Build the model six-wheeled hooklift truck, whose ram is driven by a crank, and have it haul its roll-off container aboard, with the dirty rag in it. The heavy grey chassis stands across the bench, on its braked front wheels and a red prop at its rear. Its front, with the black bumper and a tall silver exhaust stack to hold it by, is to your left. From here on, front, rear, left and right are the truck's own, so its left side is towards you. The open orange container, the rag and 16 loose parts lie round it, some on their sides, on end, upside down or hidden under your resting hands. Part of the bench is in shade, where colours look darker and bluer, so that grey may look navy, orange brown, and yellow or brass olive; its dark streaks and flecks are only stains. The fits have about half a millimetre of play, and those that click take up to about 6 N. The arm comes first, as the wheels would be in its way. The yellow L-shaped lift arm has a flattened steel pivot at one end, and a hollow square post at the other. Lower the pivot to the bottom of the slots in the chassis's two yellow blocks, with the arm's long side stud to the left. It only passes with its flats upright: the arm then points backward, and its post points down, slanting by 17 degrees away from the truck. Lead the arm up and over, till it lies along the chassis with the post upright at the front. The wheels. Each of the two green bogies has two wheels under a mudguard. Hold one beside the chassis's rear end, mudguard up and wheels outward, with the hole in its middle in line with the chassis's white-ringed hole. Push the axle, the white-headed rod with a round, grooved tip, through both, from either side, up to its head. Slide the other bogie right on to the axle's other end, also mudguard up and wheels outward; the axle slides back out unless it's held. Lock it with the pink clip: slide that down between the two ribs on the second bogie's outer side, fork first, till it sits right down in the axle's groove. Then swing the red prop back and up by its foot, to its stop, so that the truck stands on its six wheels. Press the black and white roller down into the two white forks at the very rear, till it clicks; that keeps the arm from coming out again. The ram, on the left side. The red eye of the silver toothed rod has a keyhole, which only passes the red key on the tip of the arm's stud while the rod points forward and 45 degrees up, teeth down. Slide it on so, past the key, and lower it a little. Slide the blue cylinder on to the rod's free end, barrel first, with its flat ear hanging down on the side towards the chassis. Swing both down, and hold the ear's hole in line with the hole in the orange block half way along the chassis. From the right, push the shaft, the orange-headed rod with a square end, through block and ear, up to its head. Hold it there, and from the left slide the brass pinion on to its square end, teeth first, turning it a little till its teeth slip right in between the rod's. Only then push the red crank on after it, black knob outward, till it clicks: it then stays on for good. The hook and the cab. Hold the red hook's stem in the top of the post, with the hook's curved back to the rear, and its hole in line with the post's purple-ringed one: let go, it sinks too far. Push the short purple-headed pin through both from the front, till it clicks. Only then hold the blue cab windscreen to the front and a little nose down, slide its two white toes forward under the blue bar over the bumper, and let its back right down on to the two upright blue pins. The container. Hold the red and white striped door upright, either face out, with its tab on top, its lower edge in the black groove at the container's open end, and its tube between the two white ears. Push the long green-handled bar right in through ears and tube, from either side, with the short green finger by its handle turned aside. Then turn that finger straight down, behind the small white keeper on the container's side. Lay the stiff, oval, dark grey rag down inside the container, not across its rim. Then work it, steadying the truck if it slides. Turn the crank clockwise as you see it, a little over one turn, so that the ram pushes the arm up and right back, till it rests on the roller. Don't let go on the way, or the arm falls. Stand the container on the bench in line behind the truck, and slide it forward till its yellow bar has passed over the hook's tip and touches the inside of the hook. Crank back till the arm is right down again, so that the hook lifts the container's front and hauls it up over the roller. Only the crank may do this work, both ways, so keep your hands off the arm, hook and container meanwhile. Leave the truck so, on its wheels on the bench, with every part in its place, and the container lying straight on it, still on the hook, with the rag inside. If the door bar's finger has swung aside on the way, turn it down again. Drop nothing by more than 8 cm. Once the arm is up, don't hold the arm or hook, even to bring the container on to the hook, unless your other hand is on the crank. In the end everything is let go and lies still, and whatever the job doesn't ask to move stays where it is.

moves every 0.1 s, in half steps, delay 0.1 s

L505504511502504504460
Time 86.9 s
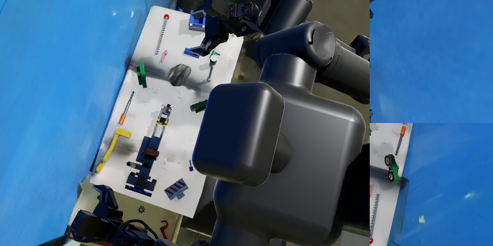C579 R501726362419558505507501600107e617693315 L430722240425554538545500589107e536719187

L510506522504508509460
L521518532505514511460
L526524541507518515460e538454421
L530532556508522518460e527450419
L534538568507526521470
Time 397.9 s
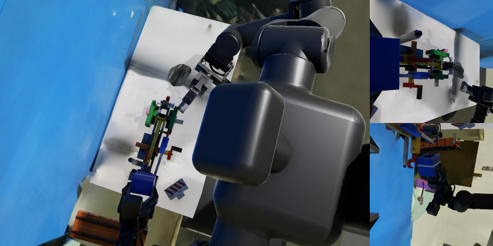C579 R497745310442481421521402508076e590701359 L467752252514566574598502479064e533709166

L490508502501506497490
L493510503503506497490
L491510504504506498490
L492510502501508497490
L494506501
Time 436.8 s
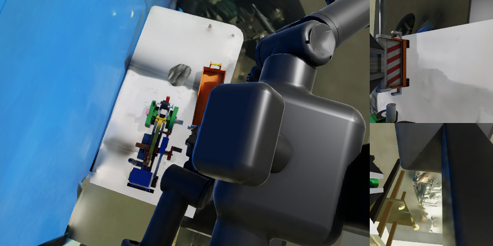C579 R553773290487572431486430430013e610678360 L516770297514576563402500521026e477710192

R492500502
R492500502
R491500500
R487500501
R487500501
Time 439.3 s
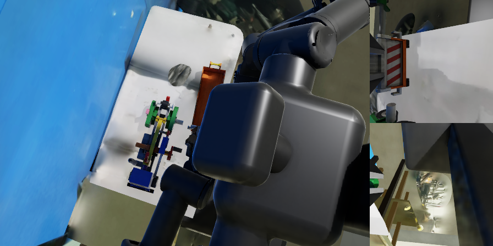C579 R543773293487572431486430430013e605686360 L516770297514576563402500521026e477710192

R492498502
R492498502
R489500501
R489500501
R490498502
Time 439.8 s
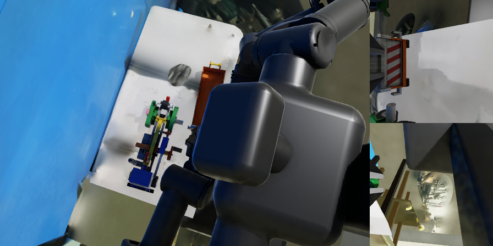C579 R541773293487572431486430430013e603687361 L516770297514576563402500521026e477710192

R490498502
R487500501
R489500501
R489500501
R489498501
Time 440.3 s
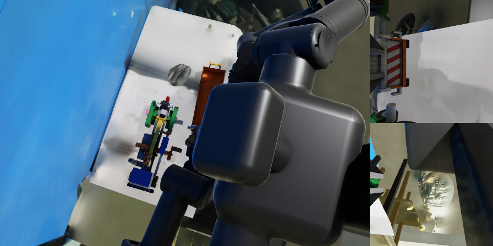C579 R539773293487572431486430430013e602688361 L516770297514576563402500521026e477710192

R489498501
R492500502
R489500501
R489498501
R489498501
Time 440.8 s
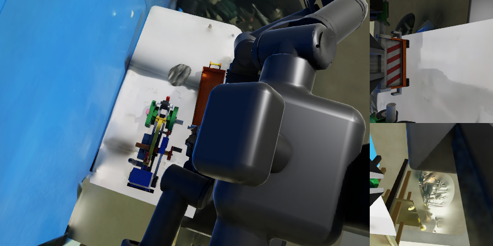C579 R537773294487572432486430430013e601690361 L516770297514576563402500521026e477710192

R492500502
R489500501
R489500501
R487498501
R492498502
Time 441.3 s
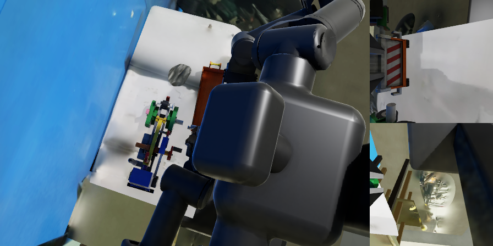C579 R535773294487572431486430430013e600691361 L516770297514576563402500521026e477710192

R492500502
R489500501
R487500501
R492498502
R489498501
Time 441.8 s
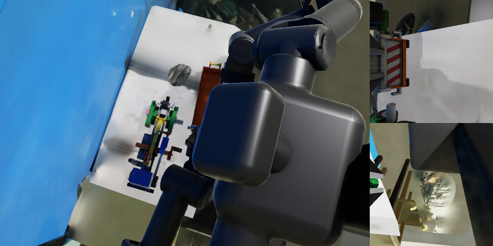C579 R534773294488572431486430430013e598692361 L516770297514576563402500521026e477710192

R486498502
R484500503
R489500501
R492500502
R492498502
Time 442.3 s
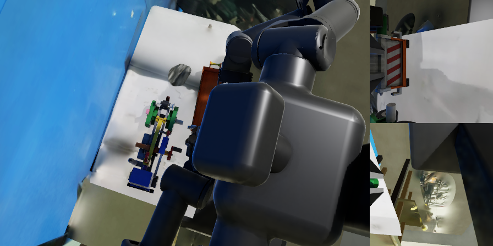C579 R532773295488572431486430430012e597693361 L516770297514576563402500521026e477710192

R492498502
R492498502
R492498502
R492498502
R494500501
R494500501
R494500501
R494498501
R494498501
R494500501
R494500501500502500514
R494500501500502500512
R496498500501500502509
R504500500
R504500500
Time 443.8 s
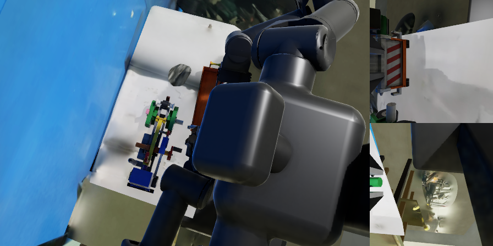C579 R531773295487572432485430430023e597694360 L516770297514576563402500521026e477710192

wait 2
R504502500512500497500
R506502499523500494500
R506496493523500494500
R507496492523498494500
R505498491532498492500
R501498493540498491500
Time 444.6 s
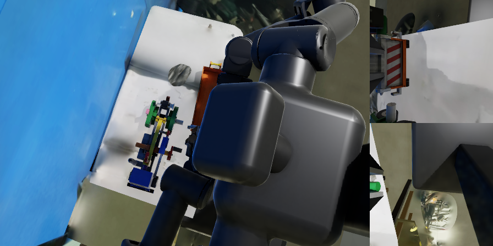C579 R532774296492588454481453414024e598696358 L516770297514576563402500521026e477710192

R500496491522498496500
R498496490
hold
hold
hold
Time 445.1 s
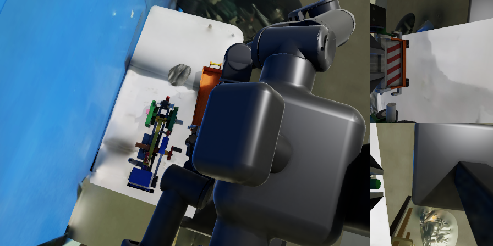C579 R532774295494593463481462409024e597699355 L516770297514576563402500521026e477710192

hold
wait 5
R502500499499500498476
R502500499500500500476
R500500500500502500488
R500500500500502500488
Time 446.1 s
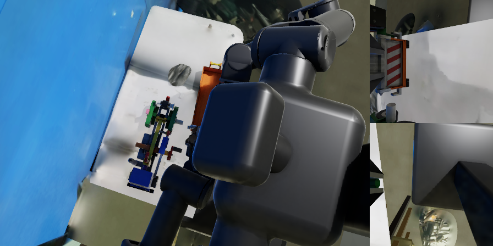C579 R532773295494593463481462409013e597699355 L516770297514576563402500521026e477710192

R500500500500500500488
R500500500486500502490
R500500500469500505490
R501500502466502507490
R501500502466502507490
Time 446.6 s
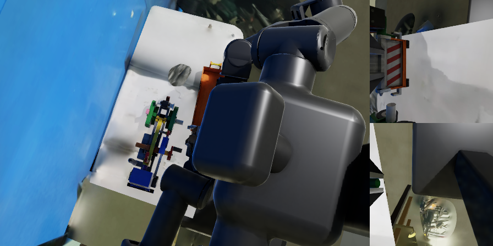C579 R531773295490582444484443419013e597696358 L516770297514576563402500521025e477710192

R501500502469502505490
R501500502473500504490
R501500502486500502490
hold
hold
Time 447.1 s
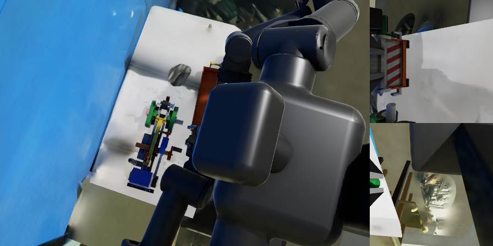C579 R531773295488573432485431429013e597694361 L516770297514576563402500521025e477710192

hold
R500500500500500500514 L500500500502500499514
R500500500500500500514 L500500500502500499514
R500502500500500500511 L500500500500500500511
L495496504
L494494507
